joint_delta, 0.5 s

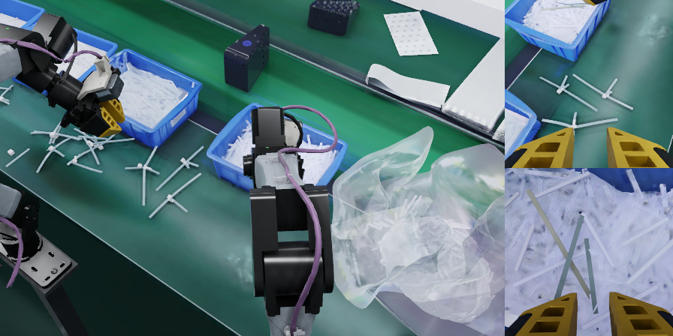R joints 40 115 81 -18 12 14, 411 -5 75, 59 22 -78, 38 -93 2, 19. L joints 17 67 56 -64 46 69, 242 260 184, 38 -63 -68, -86 -52 0, 20. Camera -191 -387 932, 51 39 -77, 60 -80 0

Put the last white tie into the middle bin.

R486381431547495486501
